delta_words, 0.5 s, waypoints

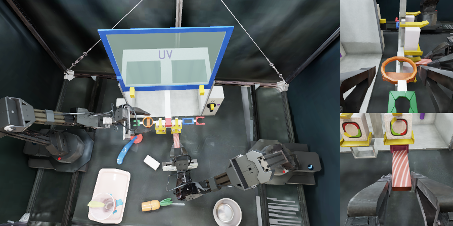R 39 927 230, -9 20 98, 100 3 9, 24. L -88 841 315, 96 26 9, 8 4 -100, 61. Camera 1000, 1 92 39, 100 -1 0

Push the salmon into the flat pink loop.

R left 4 up 7 away 4 tipnear 1 tipleft 2 close 24 L up 2 near 3 cw 1 close 61
